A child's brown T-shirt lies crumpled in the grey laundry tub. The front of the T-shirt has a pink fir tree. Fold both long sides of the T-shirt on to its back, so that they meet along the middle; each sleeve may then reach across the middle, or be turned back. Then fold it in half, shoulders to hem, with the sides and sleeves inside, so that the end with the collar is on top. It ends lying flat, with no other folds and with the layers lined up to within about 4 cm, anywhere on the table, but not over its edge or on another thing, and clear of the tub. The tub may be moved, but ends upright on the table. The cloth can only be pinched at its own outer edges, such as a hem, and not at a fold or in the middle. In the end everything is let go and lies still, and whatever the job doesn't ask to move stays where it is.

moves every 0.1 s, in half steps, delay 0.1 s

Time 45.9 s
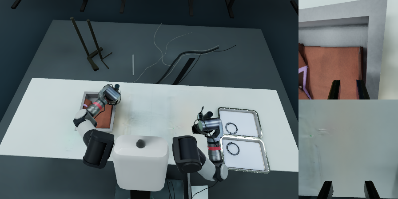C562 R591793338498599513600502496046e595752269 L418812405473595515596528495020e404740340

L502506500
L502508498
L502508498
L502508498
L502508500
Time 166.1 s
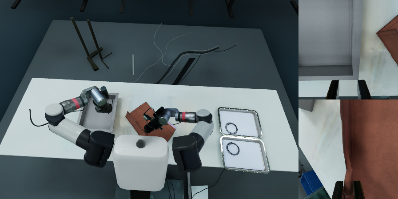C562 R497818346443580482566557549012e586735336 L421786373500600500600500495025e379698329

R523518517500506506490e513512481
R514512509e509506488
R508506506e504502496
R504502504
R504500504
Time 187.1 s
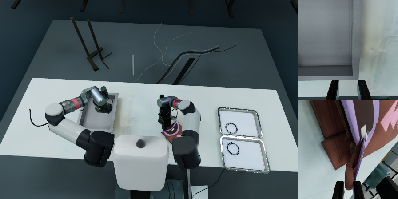C562 R533822349499579439548447430011e562727350 L421786373500600500600500495025e379698329

hold
hold
hold
hold
R500498500500500498515
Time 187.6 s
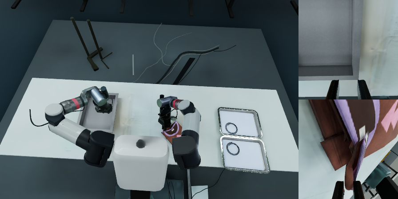C562 R533822349499579439548447430011e562727350 L421786373500600500600500495025e379698329

R500496500500500498515
R500486500500500500512
R502478500e524496497
R502452504e538478498
R500430500
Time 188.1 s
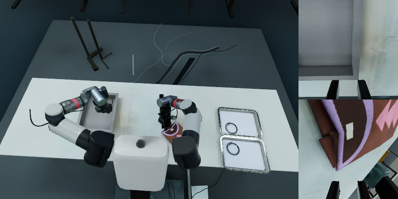C562 R533817348500579438548446431025e564725350 L421786373500600500600500495025e379698329

R500450504
R500482504
hold
hold
hold
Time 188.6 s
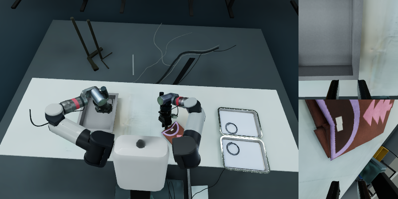C562 R533810349499579438548446431025e567719351 L421786373500600500600500495025e379698329

hold
R485480513500500502500e490490506
R453442534498498508500e469470515
R442432539499496512500e463466518
R467464524500498506500e478482509
R492492504
hold
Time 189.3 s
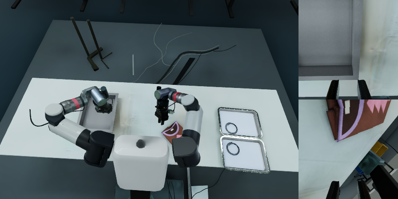C562 R525801355496578438551448432025e563716353 L421786373500600500600500495025e379698329

hold
hold
hold
hold
hold
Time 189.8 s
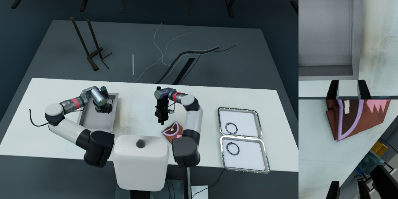C562 R525801354496578438551448432025e563716353 L421786373500600500600500495025e379698329

hold
hold
hold
hold
hold
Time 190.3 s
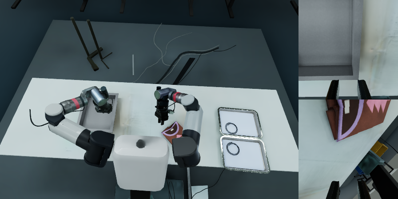C562 R525801354496578438551448432025e563716353 L421786373500600500600500495025e379698329

hold
hold
hold
hold
hold
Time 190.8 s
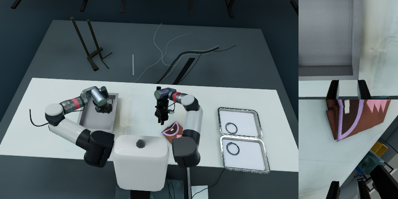C562 R525801354496578438551448432025e563716353 L421786373500600500600500495025e379698329

done
